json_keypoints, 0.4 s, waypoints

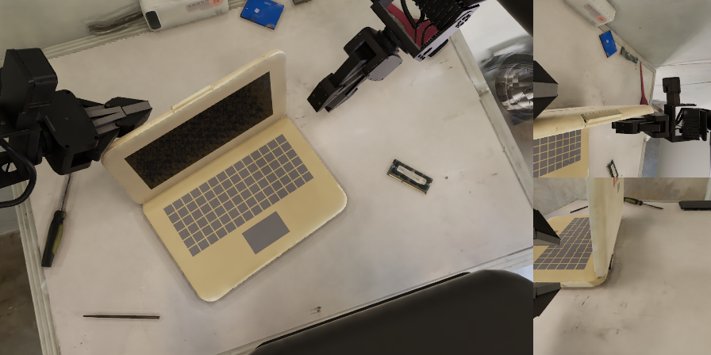R 436 -135 76, -23 77 -59, 17 -57 -81, 36. L 450 127 179, 24 -81 -53, -96 -28 0, 0. Camera 166 43 756, 25 -8 -96, -30 -95 0
{"right": {"points": [463.0, -228.1, 147.2, 430.8, -119.3, 99.0, 440.3, -151.2, 53.5]}, "left": {"points": [421.4, 224.3, 243.1, 440.5, 124.1, 179.2, 459.7, 129.8, 179.1]}}

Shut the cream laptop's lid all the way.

{"right": {"points": [463.9, -227.6, 147.2, 431.5, -119.0, 98.6, 441.2, -151.0, 53.3]}, "left": {"points": [368.9, 203.2, 258.6, 385.6, 107.3, 187.7, 404.8, 112.9, 187.6]}}
